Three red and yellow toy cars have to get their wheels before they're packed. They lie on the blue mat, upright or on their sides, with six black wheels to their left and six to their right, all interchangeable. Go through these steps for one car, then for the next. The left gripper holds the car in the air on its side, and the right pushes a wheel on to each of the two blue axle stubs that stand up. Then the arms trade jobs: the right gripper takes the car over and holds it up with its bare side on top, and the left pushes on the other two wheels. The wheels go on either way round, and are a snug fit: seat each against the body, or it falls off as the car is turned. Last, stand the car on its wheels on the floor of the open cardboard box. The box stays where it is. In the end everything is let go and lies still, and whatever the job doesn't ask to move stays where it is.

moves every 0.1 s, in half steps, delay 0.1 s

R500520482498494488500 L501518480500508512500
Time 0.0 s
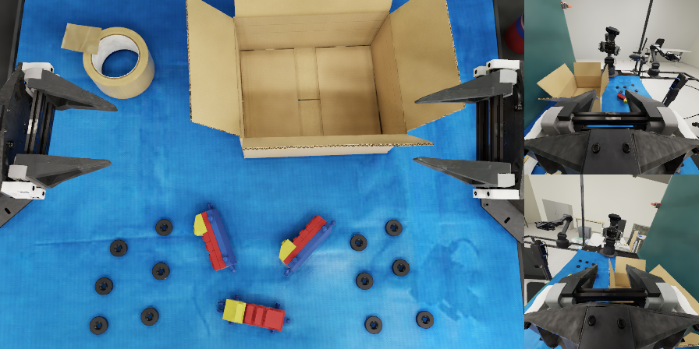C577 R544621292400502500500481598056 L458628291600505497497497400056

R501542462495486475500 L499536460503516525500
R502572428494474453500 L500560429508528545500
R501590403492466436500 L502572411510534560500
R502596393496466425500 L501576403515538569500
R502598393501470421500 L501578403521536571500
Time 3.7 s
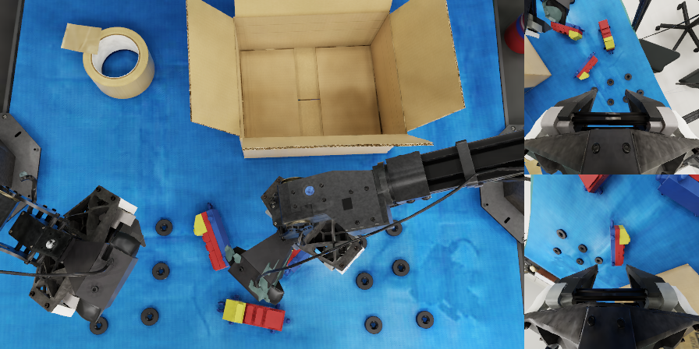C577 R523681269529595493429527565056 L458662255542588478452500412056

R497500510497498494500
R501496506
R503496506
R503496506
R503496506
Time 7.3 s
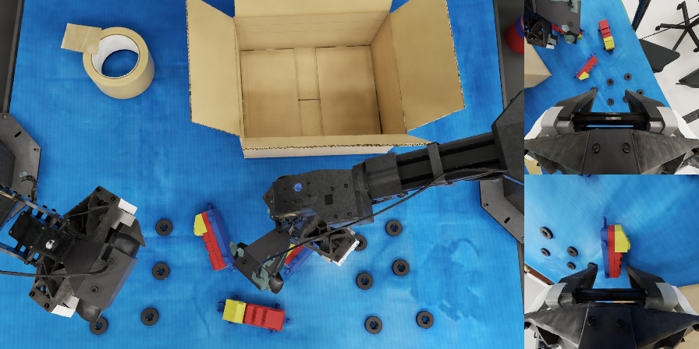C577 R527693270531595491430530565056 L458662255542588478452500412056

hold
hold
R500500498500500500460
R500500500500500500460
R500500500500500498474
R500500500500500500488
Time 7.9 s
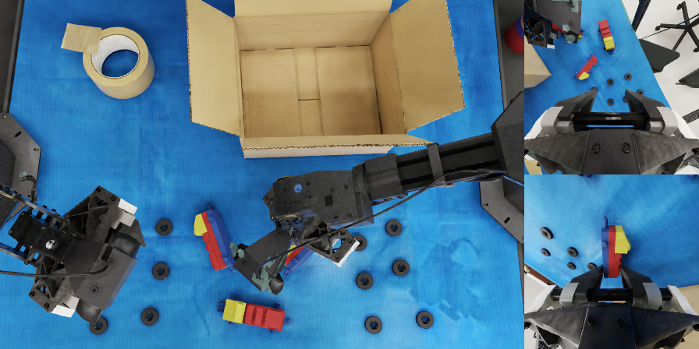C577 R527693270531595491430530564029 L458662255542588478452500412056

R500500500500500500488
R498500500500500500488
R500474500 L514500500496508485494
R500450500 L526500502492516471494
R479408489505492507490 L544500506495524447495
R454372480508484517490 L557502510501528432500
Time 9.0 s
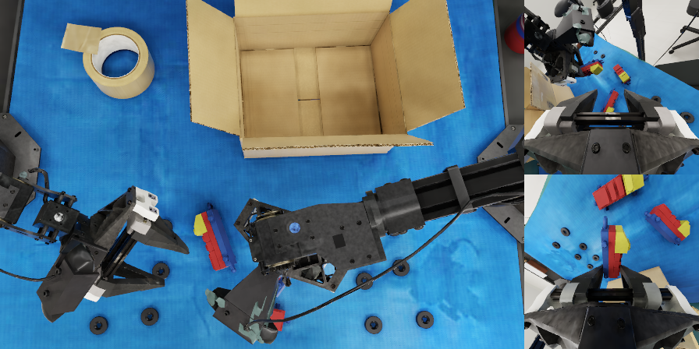C577 R515668262520598506416514553029 L475658255582548468445550434051

R444448480509488519490 L549510509558498441500
R459458478508488517490 L549508511564494442500
R473472488505494511490 L545508510570488447500
R484480498501496508490 L545504508569482451500
R490486503 L542498506562480458500
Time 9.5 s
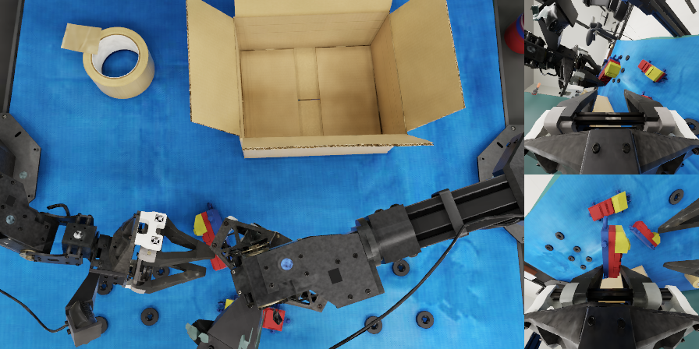C577 R508663259512599512412505548029 L488659256598516492483596476051

R492486503 L534496505553480463500
R492486503 L524496505538482473500
R492486503 L516498504527486481500
R494486503 L506500501513492492500
R495490503 L500500500505498497500
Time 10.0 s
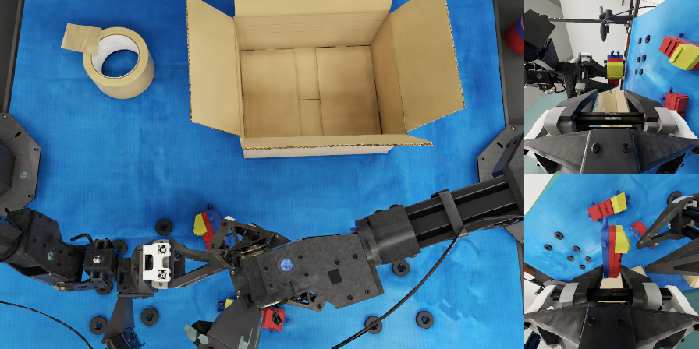C577 R507662259511599512412504547029 L493658257600500504500600500051

R495490503
R498490502
R500492500
R500494500
R502494500
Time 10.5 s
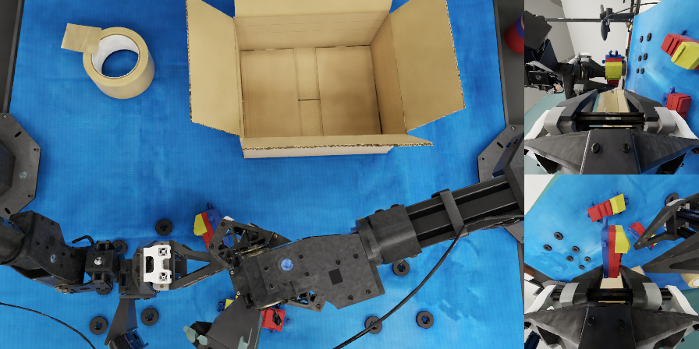C577 R507662259510599512412503547029 L493658257600500504500600500051

hold
hold
hold
L498504502
hold
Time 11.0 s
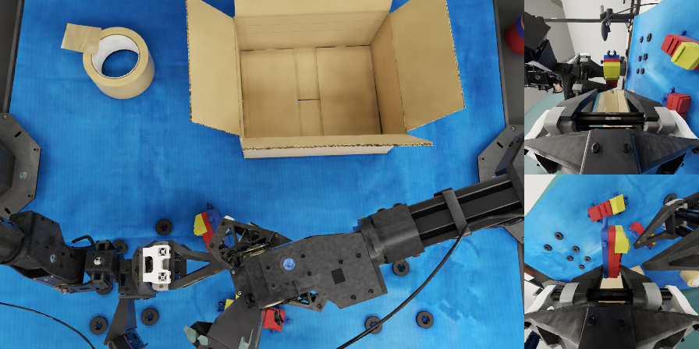C577 R507661259510599512412503547029 L492658257600500504500600500051

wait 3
L509500491498502500500
L519502482496506499500
L527498477496506499500
L531496480
L532494486
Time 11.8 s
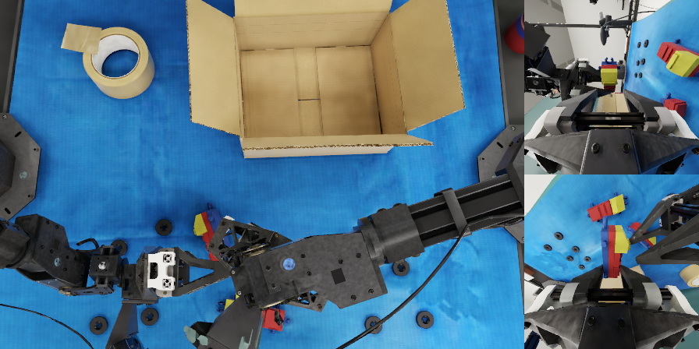C577 R507661259510599512412503547029 L495660253600500500500600499051

L534496488
L532492490
L529492494
L520490499
L514492502
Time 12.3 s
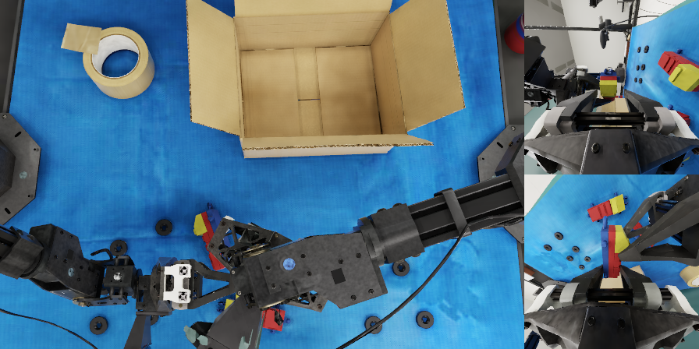C577 R507661259510599512412503547029 L499660250600501499499600499051

L511492506
L509494505
L509492505
L509490505
L507492505
L505494505
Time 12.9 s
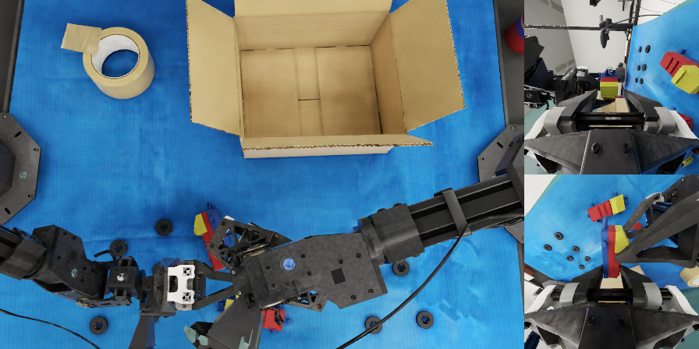C577 R507661259510599512412503547029 L500659250600500500500600499051

L502496502
hold
hold
hold
L500498498500502500466
L500498500500502500466
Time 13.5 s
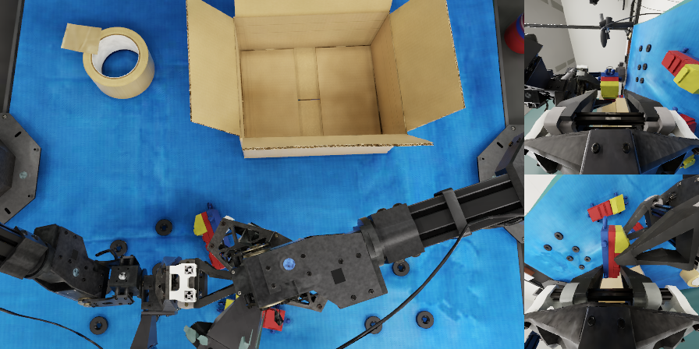C577 R507661259510599512412503547029 L500659250600500500500600499035

L500498500500502500479
L500500502500500500486
L500500502500500500486
L500500502500500500486
R500502500500500498514
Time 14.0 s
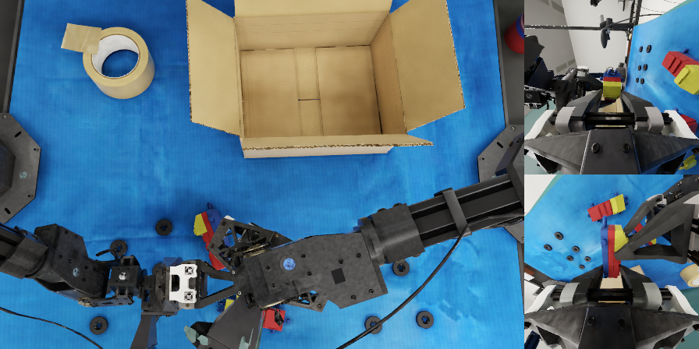C577 R507661259510599512412503547029 L500659250600500500500600499031

R500502500500500498514
R498502500502500500510
hold
hold
hold
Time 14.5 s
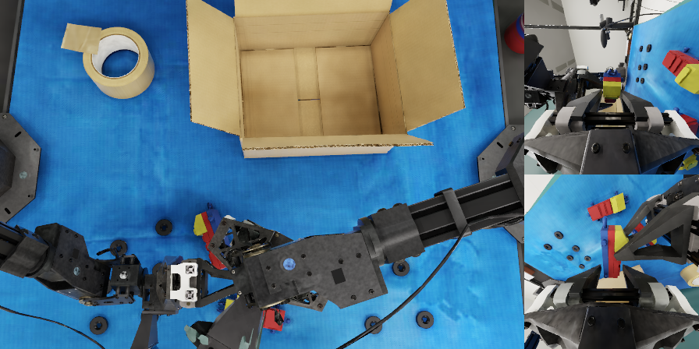C577 R507661259510599512412503547042 L501659251600500500500600499031

hold
R496476497
R495448495
R505436491500516498500
R514434486502530498500
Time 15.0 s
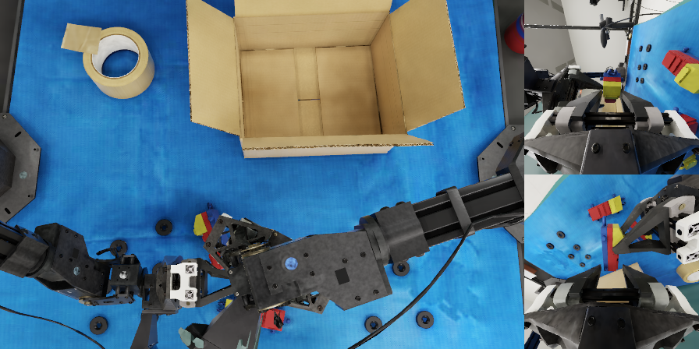C577 R506651259509599512415502553042 L501659251600500500500600499031

R533466482504554503500
R547496480505574505500
R559510482505582509500
R563512484503584508500
R564514487503584510500
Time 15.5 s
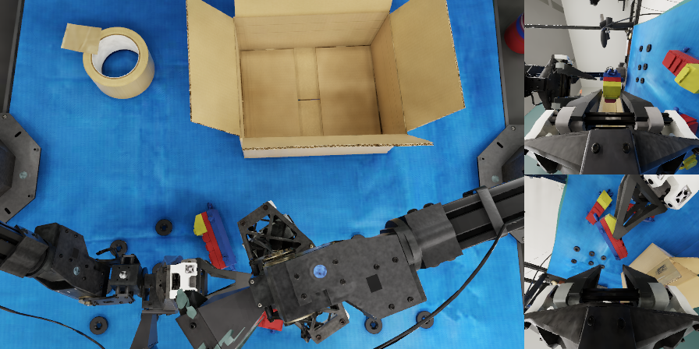C577 R516650256511599510462495592042 L501659251600500500500600499031

R564516489503584510500
R564518487503584508500
R564518487501584508500
R562520488501586508500
R564520489501584510500
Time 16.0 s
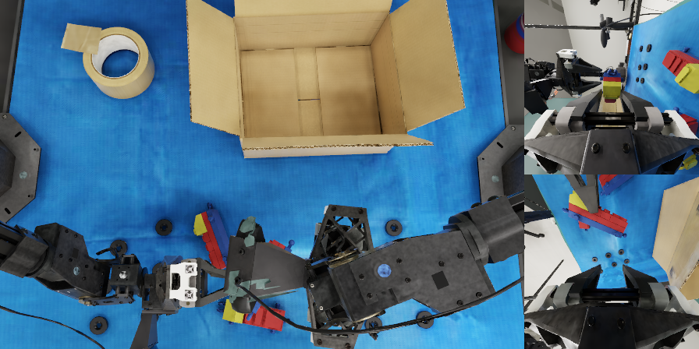C577 R527652254508600505526493596042 L501659251600500500500600499031

R564526489499584508500
R564532489499584508500
R564556489497584506500
R562576488497584506500
R549614493497562504500
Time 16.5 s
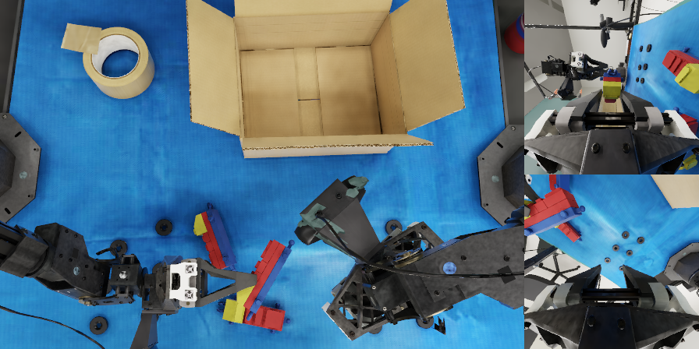C577 R539659252502600500583498556042 L501659251600500500500600499031

R537644495498538500500
R522646499500516498500
R518642502503506496500
R516612504505500495500
R516590504505498495500
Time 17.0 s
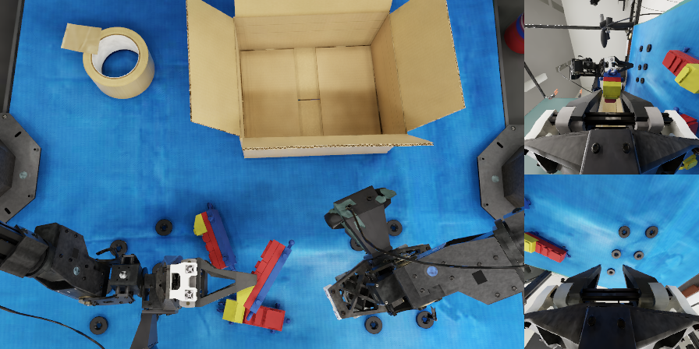C577 R542684251499600497591502540042 L501659251600500500500600499031

R516568504505498495500
R517558506505498495500
R517542506505498495500
R517530506505498493500
R517522506505500493500
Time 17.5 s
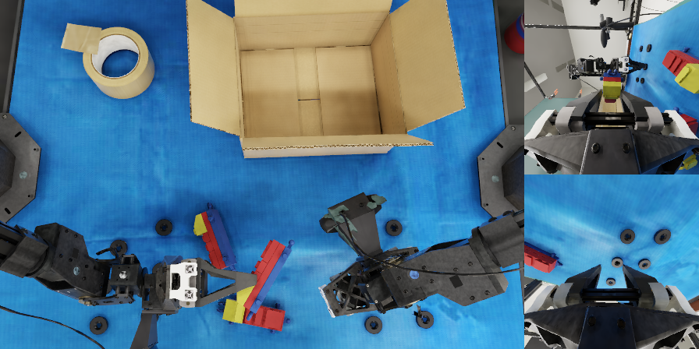C577 R542692250499600498591502541042 L501659251600500500500600499031

R519522507505498493500
R517520506503498494500
R517520506503498494500
R514516504
R510510501
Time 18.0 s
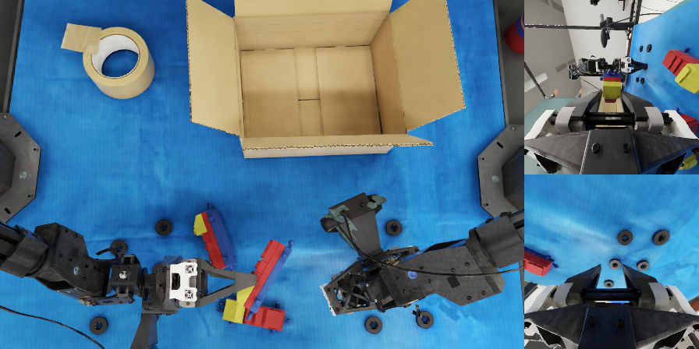C577 R544694251501600499591500541042 L501659251600500500500600499031

R504504503
hold
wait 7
R500476500
R500450498
R506444452
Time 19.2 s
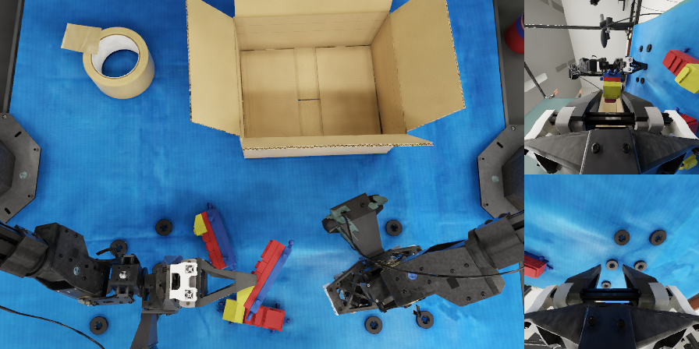C577 R546693252504600500591496541042 L501659251600500500500600499031

R506446410
R510474394497500506500
R511498403
R502520442
R494528469
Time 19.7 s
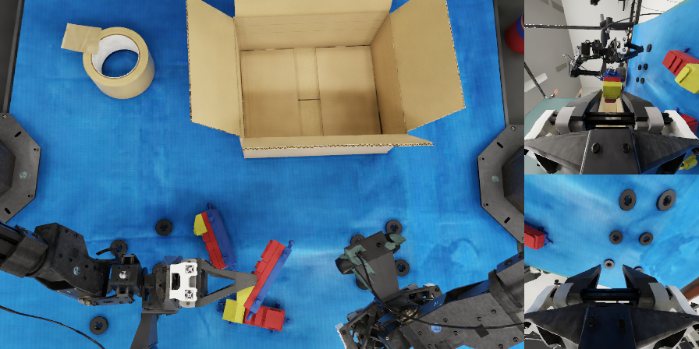C577 R549690236503600500591497541042 L501659251600500500500600499031

R490528486
R491524491
R495514495
R496504497
hold
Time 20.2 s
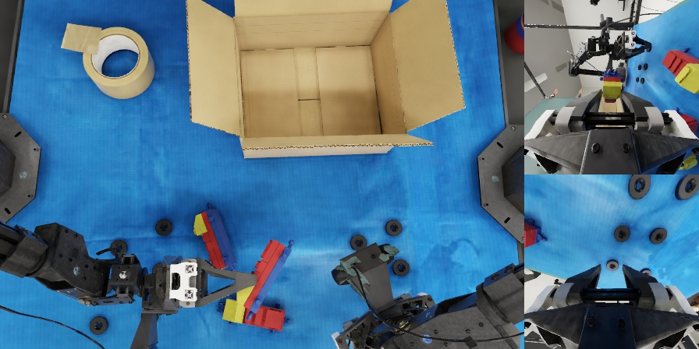C577 R547694234502600499591499541042 L501659251600500500500600499031

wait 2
R501470504
R503442506
R525440552500500500500
R546452595
R553478616
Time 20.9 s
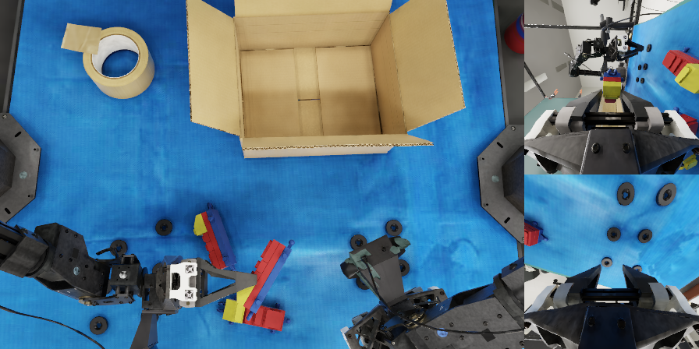C577 R553687242503600500591497542042 L501659251600500500500600499031

R549496614497504504500
R531520571
R514536534
R505540511
R501538504
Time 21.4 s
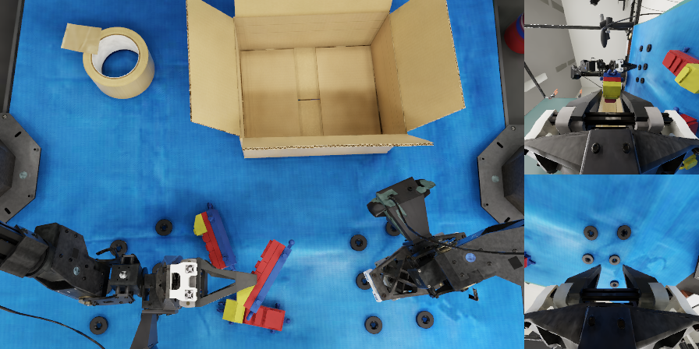C577 R559691256501600499592500540042 L501659251600500500500600499031

R502524502
R500512502
R500506502
hold
hold
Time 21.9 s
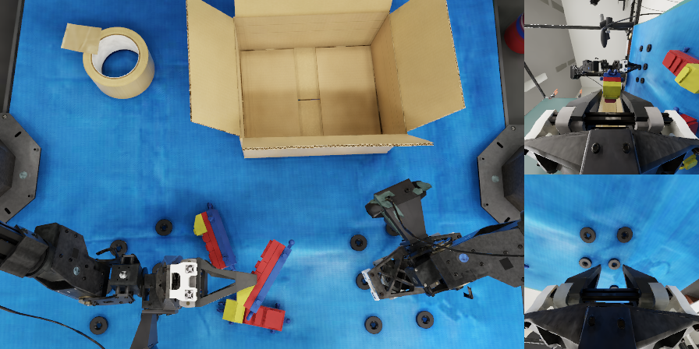C577 R559694256501600499592499540042 L501659251600500500500600499031

hold
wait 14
R504504501
R506508499
R506510499
R508512497
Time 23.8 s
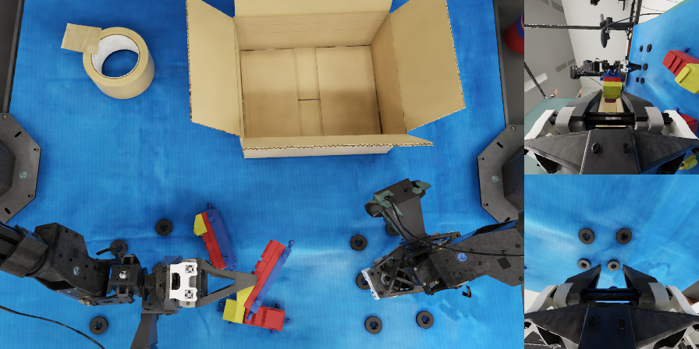C577 R560695257501600499592499540042 L501659251600500500500600499031

R506508497
R505504497
R505502497
R505502497
R503502496
R503500496
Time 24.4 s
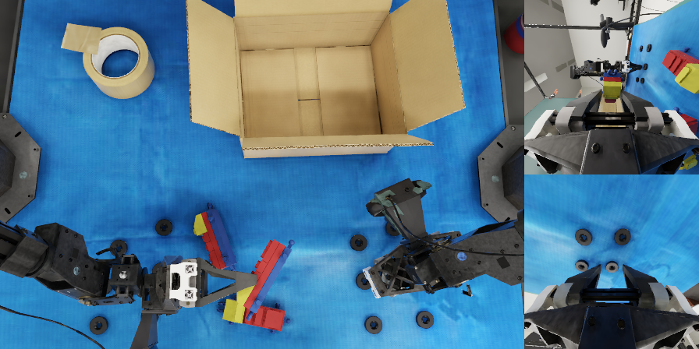C577 R560696257501600499592499540042 L501659251600500500500600499031

hold
hold
hold
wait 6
R500500500500500500474
R500500500500500500474
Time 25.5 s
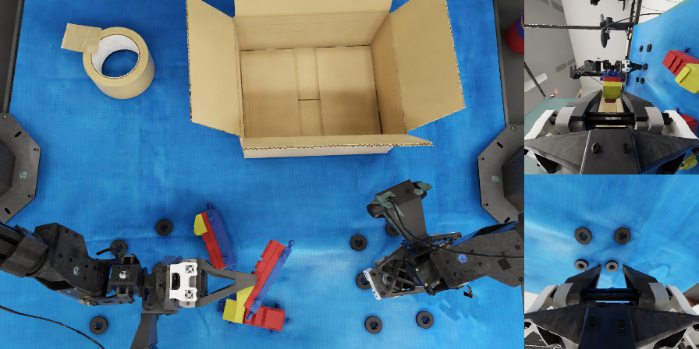C577 R560696257501600499592499540031 L501659251600500500500600499031

R500500500500500500485
R500500500500500500490
R500500500500500500490
R498500500500500500490
R500472500
R498446500
R490400497
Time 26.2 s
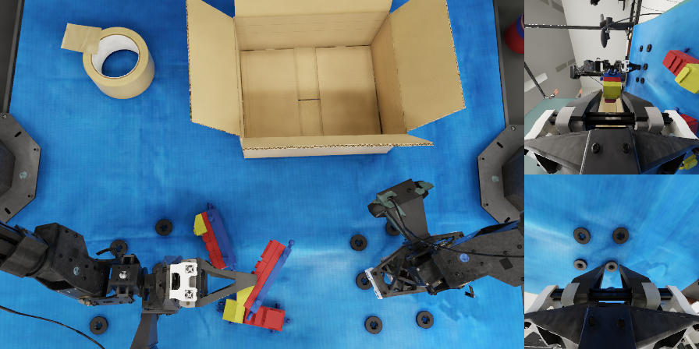C577 R562693257503600500592497540027 L501659251600500500500600499031

R481366493
R463348489500502502490
R451346489500502500490
R425358486503504496490
R403370485503504494490
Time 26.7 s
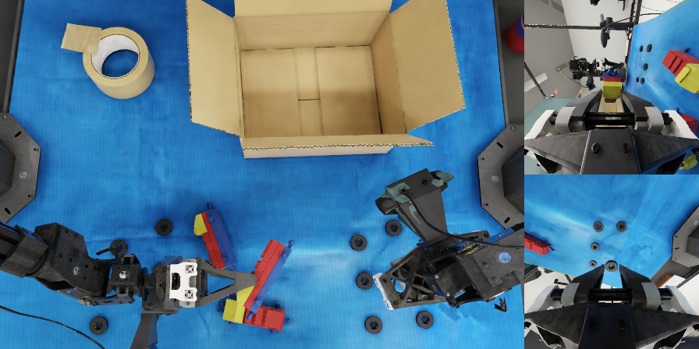C577 R553661254505600501592495540027 L501659251600500500500600499031

R378404479503504492490
R362430477501504494490
R354452476
R354462476496500501490
R360468477495498507490
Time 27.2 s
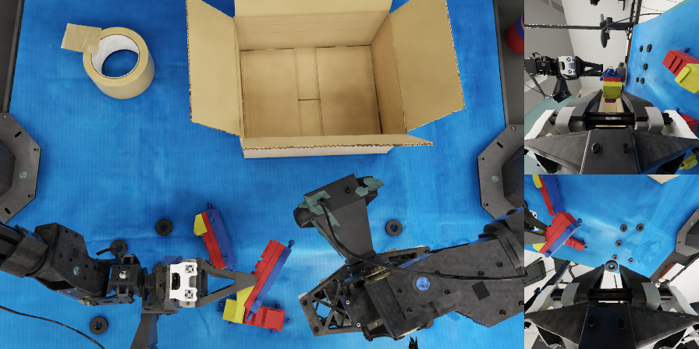C577 R527650248510599502592490539027 L501659251600500500500600499031

R367468480492498511490
R387474485492498513490
R403480489494498513490
R430494497494500511490
R452502498497500510490
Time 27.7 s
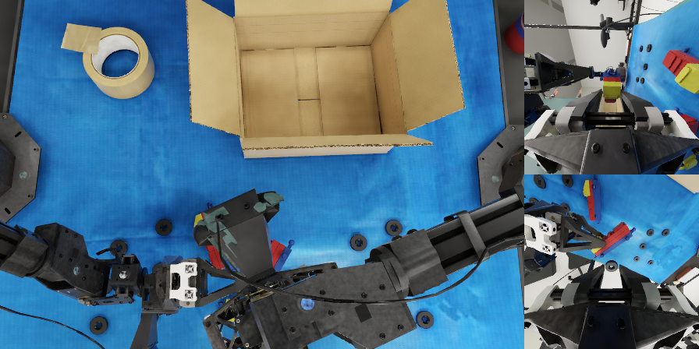C577 R504650243505600499591496541027 L501659251600500500500600499031

R471498504497500508490
R483490506497500506490
R487482508497500506490
R489482509497500506490
R491480509497502506490
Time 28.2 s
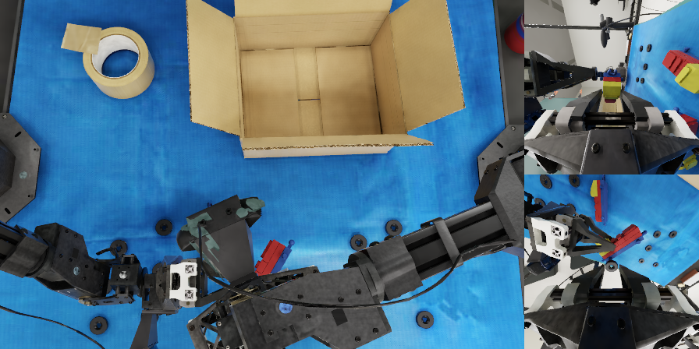C577 R502651243504600499591497542027 L501659251600500500500600499031

R491480509497502506490
R493484505
R497486504
R500488502
R500488500
